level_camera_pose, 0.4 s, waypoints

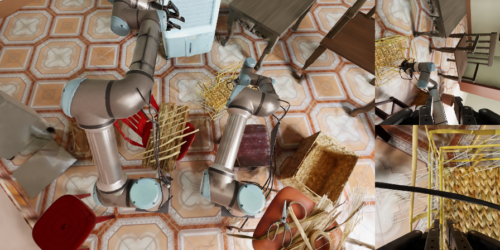R 413 1279 798, -5 99 -14, -52 10 85, 14. L -22 653 793, 87 49 7, 48 -87 16, 37. Camera 1471, 2 93 38, 100 -2 0
R603820450495599486448510585014 L495663448587549507548413516037

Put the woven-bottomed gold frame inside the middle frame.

R603795450495599486448510585040 L495663448587549507548413516036
